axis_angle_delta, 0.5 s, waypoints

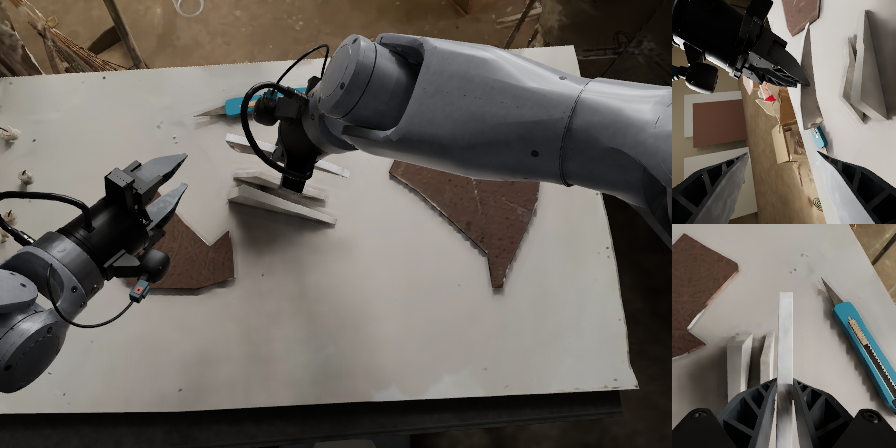R 435 82 85, 12 47 -88, 97 -25 0, 9. L 382 190 160, 75 -51 -42, -38 19 -91, 50. Camera 145 -1 850, 25 1 -97, 0 -100 -1

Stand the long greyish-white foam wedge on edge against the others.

right position: 0.4 -0.2 -2.3; rotation: 0.50 -0.81 0.30 0.1; gripper: 0.0
left position: 0.0 0.0 0.0; gripper: 5.1
